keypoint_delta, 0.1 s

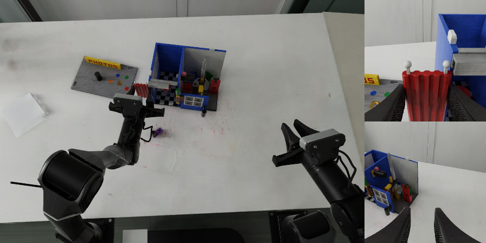R 262 653 227, -28 38 88, 95 1 30, 25. L -120 824 404, 12 25 96, 99 0 -12, 45. Camera 957, 1 94 35, 100 -1 0

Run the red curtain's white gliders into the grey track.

R500500500496499499504499502 L502501500456500505546500494
